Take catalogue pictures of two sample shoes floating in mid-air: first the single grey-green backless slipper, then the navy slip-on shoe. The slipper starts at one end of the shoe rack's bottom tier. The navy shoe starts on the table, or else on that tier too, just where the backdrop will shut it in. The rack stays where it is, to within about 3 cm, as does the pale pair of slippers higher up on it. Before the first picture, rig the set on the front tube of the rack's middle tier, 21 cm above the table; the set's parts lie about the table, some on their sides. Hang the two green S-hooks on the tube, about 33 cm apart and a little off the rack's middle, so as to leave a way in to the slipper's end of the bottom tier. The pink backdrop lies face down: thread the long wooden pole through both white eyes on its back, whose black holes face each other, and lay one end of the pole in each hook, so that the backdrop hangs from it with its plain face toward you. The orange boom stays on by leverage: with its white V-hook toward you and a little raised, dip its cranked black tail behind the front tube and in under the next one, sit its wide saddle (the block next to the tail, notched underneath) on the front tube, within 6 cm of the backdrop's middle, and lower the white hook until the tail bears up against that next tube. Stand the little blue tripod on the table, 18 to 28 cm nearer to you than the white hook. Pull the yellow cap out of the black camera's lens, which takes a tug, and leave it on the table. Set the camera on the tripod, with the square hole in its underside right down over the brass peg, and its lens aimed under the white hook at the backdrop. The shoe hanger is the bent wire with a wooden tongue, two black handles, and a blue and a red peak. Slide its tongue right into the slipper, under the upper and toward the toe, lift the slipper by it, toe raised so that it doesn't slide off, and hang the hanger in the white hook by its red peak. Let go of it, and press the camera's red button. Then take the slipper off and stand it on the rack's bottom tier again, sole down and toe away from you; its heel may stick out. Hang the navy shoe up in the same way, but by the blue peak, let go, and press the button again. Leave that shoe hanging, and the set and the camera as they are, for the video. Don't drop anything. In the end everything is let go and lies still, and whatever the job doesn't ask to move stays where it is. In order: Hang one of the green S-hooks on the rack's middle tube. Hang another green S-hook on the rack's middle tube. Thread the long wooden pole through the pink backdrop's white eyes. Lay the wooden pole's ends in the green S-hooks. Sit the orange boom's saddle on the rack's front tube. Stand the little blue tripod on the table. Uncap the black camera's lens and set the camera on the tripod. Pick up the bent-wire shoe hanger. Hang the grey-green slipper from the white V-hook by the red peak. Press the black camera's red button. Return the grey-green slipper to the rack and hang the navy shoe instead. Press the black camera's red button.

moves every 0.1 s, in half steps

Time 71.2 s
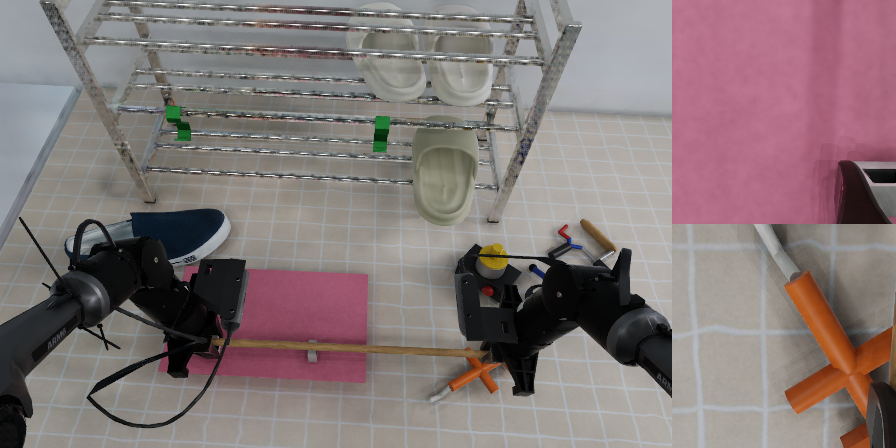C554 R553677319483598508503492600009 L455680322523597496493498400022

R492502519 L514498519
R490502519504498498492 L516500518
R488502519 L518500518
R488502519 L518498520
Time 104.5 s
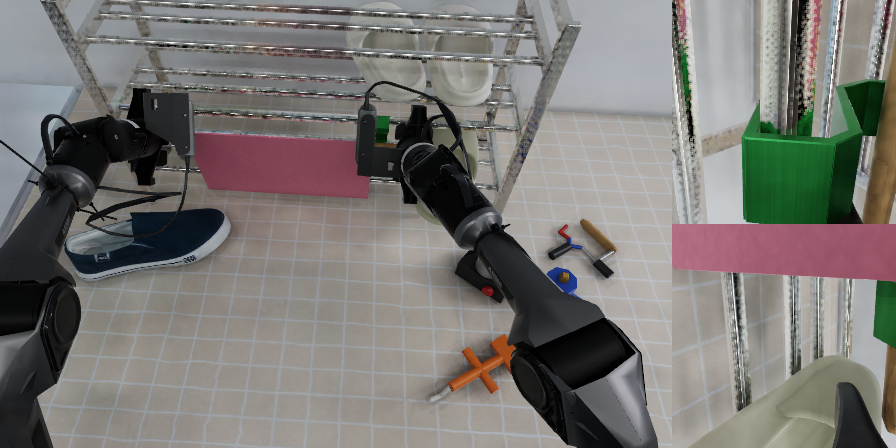C554 R527651397498558581505419558037 L427654406507568573495574432037

hold
R501496488 L499488488
R500490478 L500480478
R501474454 L499464456
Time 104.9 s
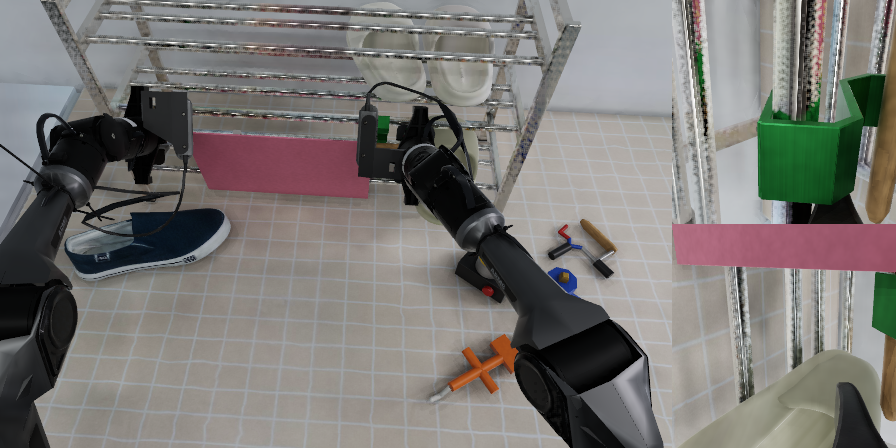C554 R527650395498559581505419559037 L427651404506567574494574433037

R502462438 L500454438498500496500
R507468427497514510500 L517456430491496489500
R511480427494528519500 L533464430486494481500
R519504430489544525500 L557474432479490472500
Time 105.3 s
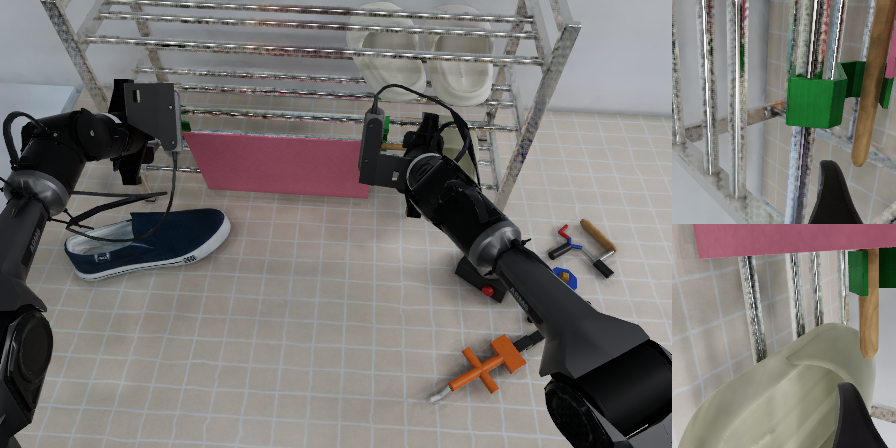C554 R528644383502559580516420558037 L429640395508567573499574432037

R529524433485554528500 L578480434474490466500
R537540432481564534500 L603478423467486455500
R543546427480572538500 L620470415462484448500
R546548423478580540500 L633458410460480442500
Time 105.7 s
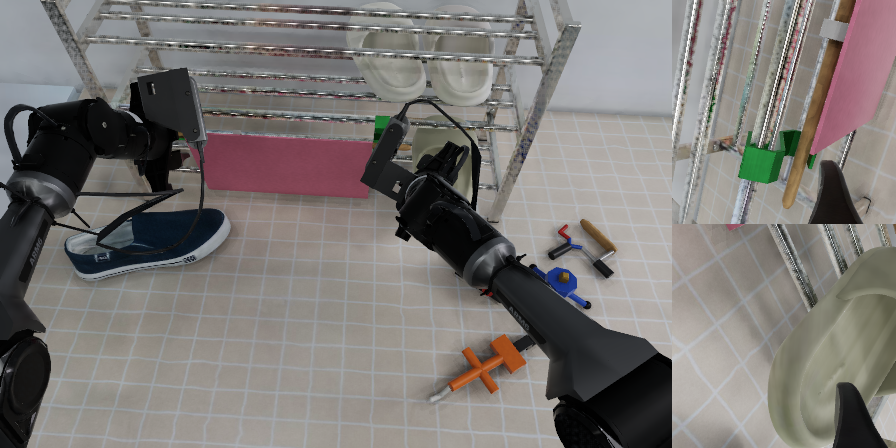C554 R533648372517568571550432553037 L444635383519575563520560423037

R546548419476582543500 L639452407459478438500
R546550415476584545500 L643450405459478436500
R543552411476584545500 L643450405459478436500
R541552409474584545500 L643448405457480436500
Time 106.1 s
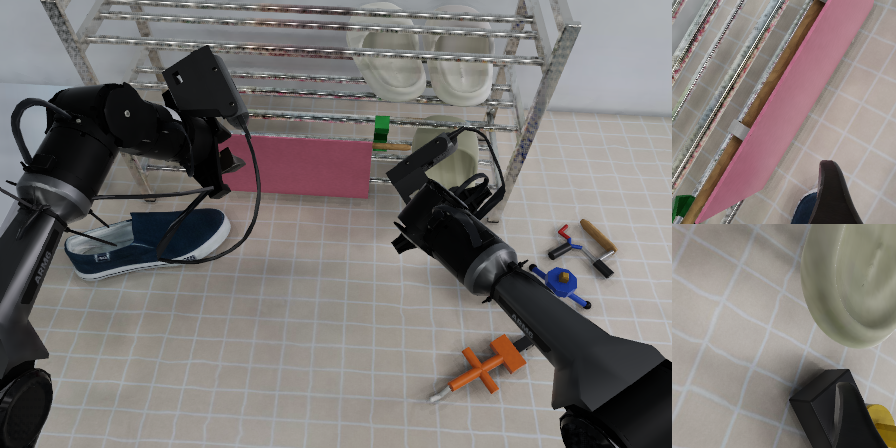C554 R539654360529580553583452527037 L467626369537577552546533418037

R541552409474584545500 L643448405457480436500
R541550409474584545500 L643446405457480436500
R543550409474586545500 L643446405457480438500
R543550409474586545500 L639444407459480438500
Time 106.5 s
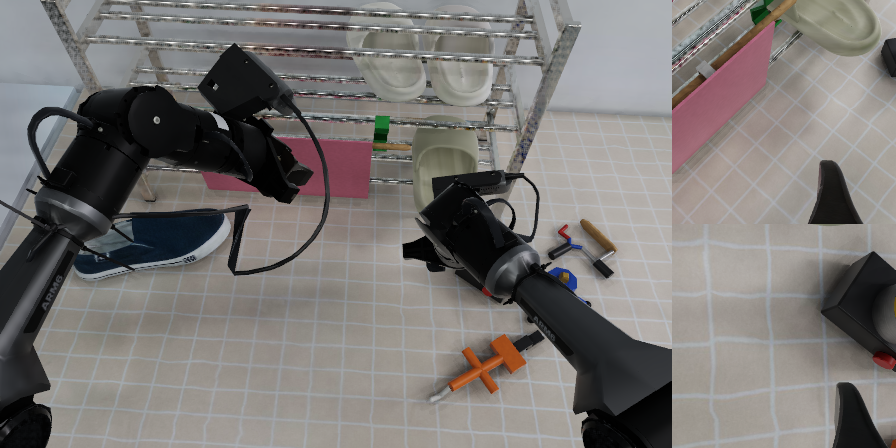C554 R545660347526592530596477488037 L490616354556571542561498421037

R541550409474584545500 L634444412460480440500
R539550410474584545500 L615452426464482447500
R537548410475584547500 L598464438469486455500
R535546414476582545500 L570480457477490468500
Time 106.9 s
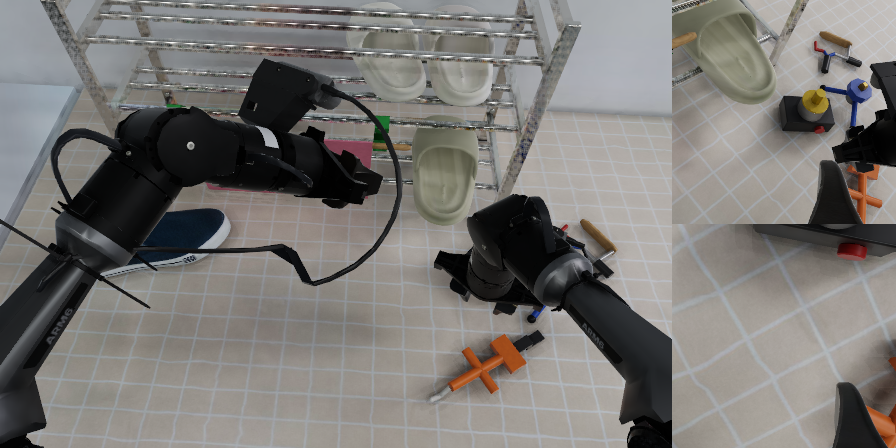C554 R552667333512599509583494445037 L508607342571560537564469429037

R532544418478580544500 L549490469482492478500
R523538431482568538500 L528498483489496487500
R518534442485558534500 L515502488491498493500
R510524459489542525500 L509506493494500497500
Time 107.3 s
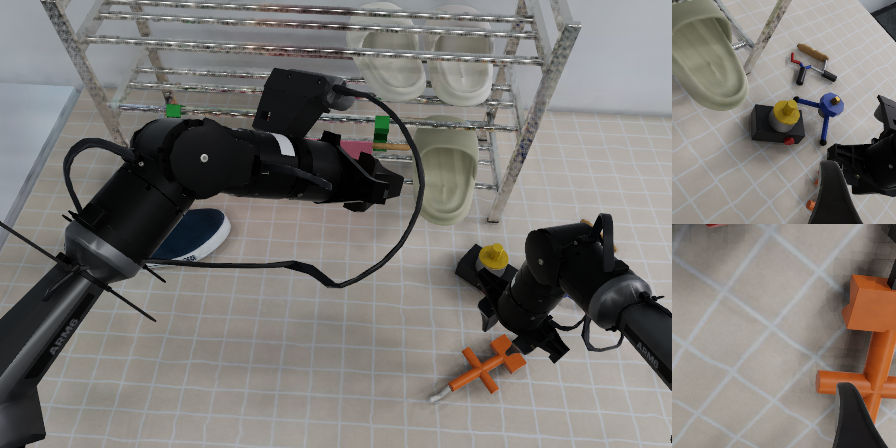C554 R557672322494600498557502418037 L512606340573557537563462433037

R505518471492530519500 L507506493494500499500
R500512484495516511500 L507506493
R499508490497508506500 L507506493
R497506494 L506506495
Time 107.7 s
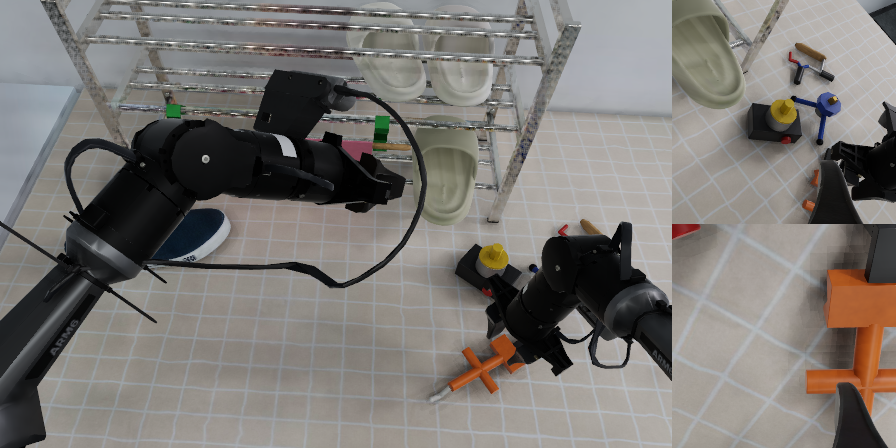C554 R558673320490599498549503413037 L513606340574557536563461433037

R497506494 L504506498
R499506494 L504506498
R499506494 L502506498
R499504494 L502506500
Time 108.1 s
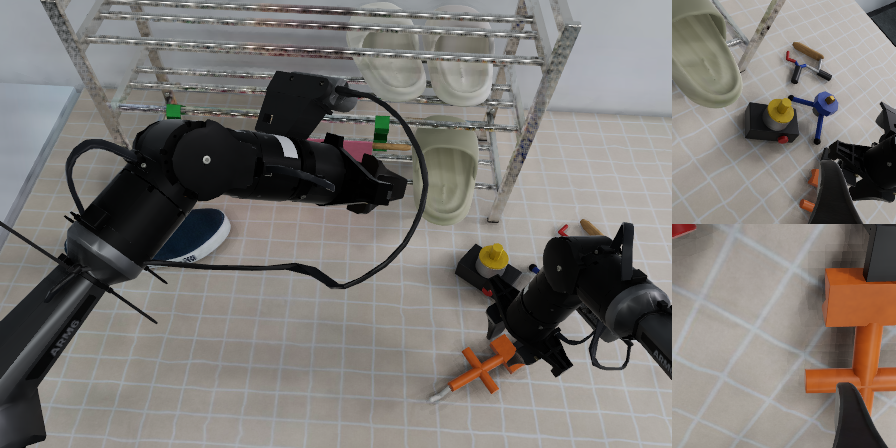C554 R557673320489599497548503412037 L513606339574557536563460433037

R498504496 L500504500
hold
hold
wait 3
R500512500
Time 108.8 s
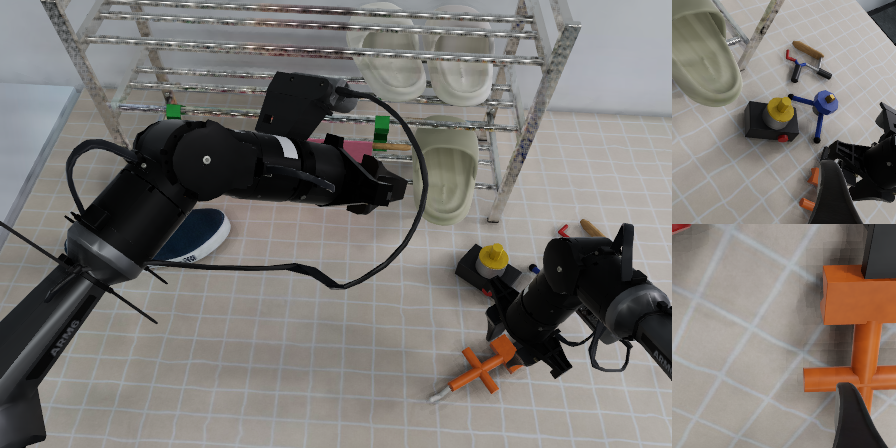C554 R557673319488599497548503412037 L513606339574557536563460433037

R498522498498500502500
R496540498497500506500
R494552497495500507500
R494546499495498507500
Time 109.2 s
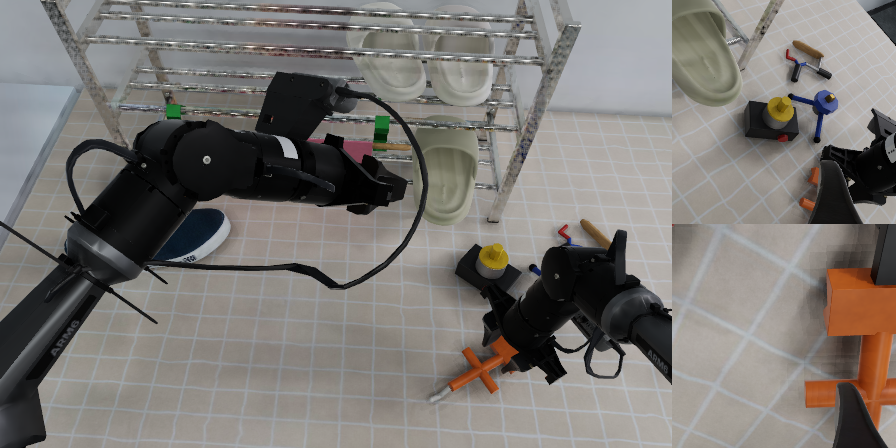C554 R557679319485599496547503412037 L513606339574557536563460433037

R494542499494498505500
R496536498
R496530498
R498528498
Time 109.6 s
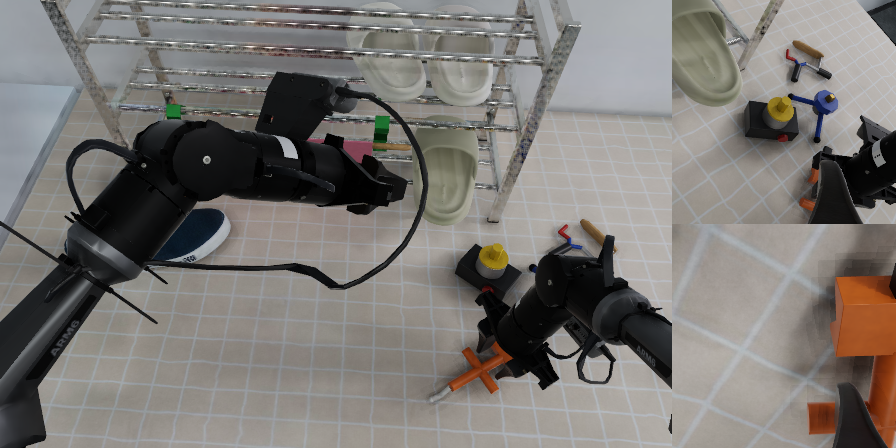C554 R556683319484598495548503412037 L513606339574557536563460433037

R498526498
R496526498
R496522498
R496522496
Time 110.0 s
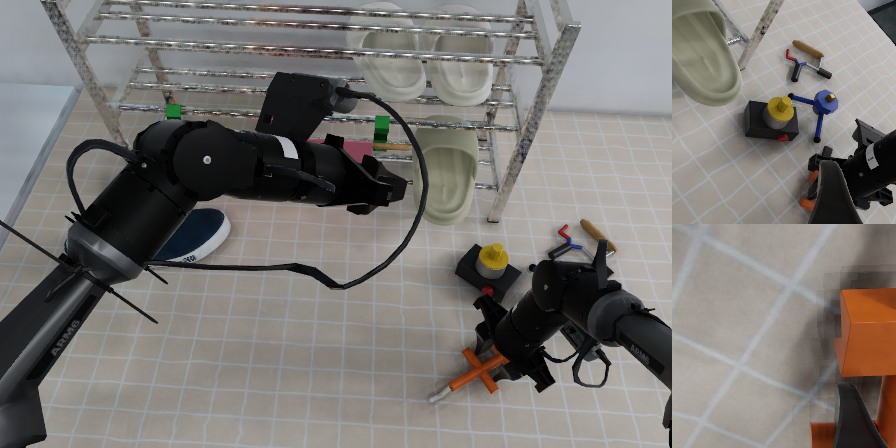C554 R556686319484598495547503412037 L513606339574557536563460433037

R494522497
R494522497
R496516496
R496510496
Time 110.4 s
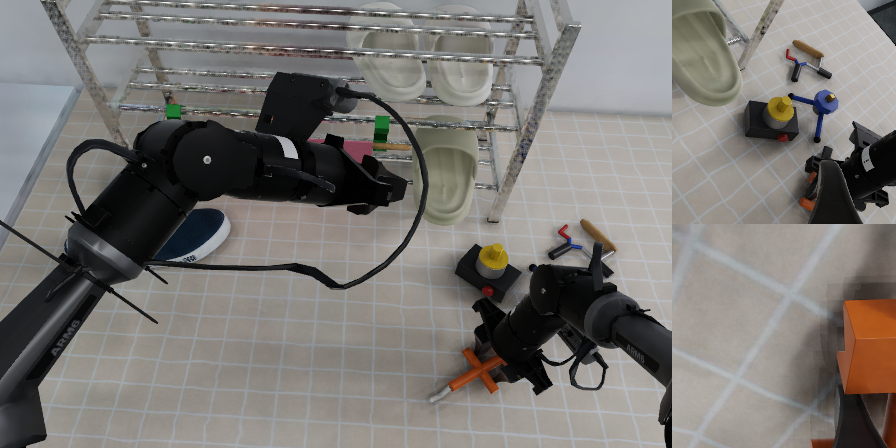C554 R556688319483598495547503412037 L513606339574557536563460433037

R496508496
R496506496
R496506496
R498506498
R498504498
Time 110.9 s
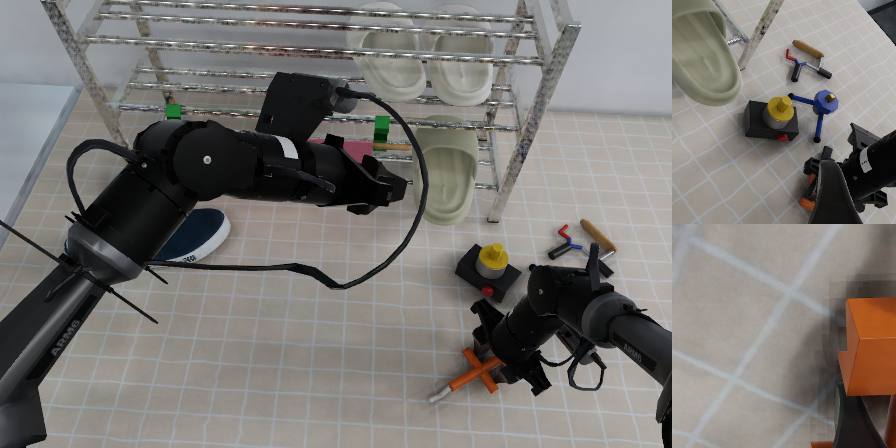C554 R555689318484598494547503412037 L513606339574557536563460433037

hold
hold
hold
R500500500500500500463
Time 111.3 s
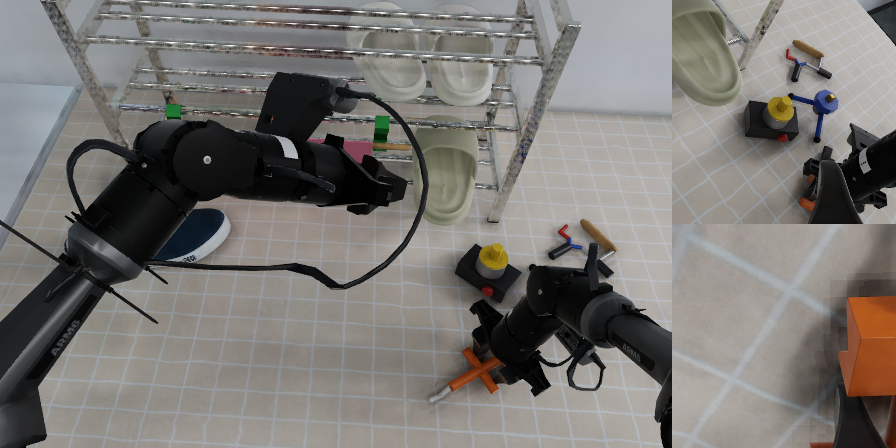C554 R555689318484598494548502412030 L513606339574557536563460433037

R500500500500500500463
R500500500500500500478
R500500500500500500488
R500500500500500500488
R500500500500500500488
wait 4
R500486500
R500474500
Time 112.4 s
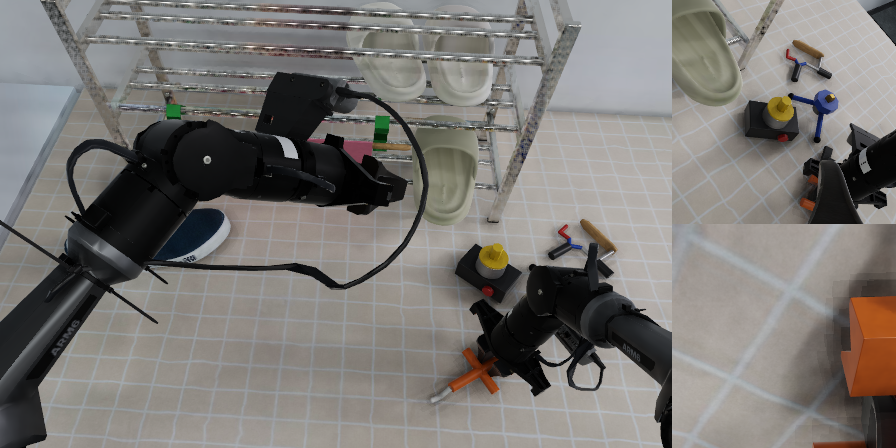C554 R555689318484598494548502412013 L513606339574557536563460433037

R495442509506500503490
R490412517511500505490
R476384537525498511490
R463368550534496519490
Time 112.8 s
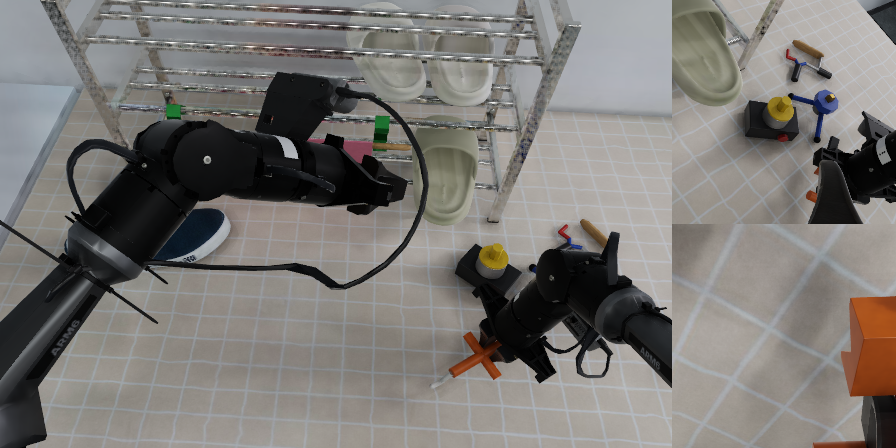C554 R553677322480598501548511413013 L513606339574557536563460433037

R452358561543494524490
R445352568547492527490
R443348570551492527490
R443346570551492527490
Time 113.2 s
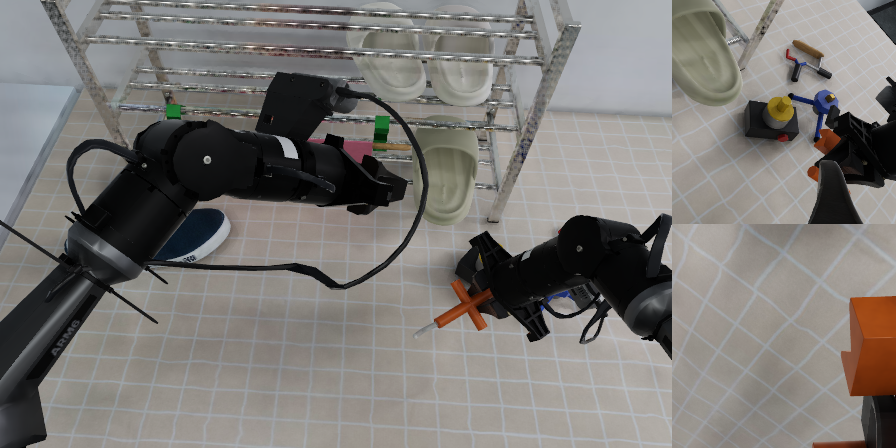C554 R545656332466591523547538420013 L513606339574557536563460433037

R443344570553490527490
R443342574555492528490
R445342574555492528490
R447344572553494527490
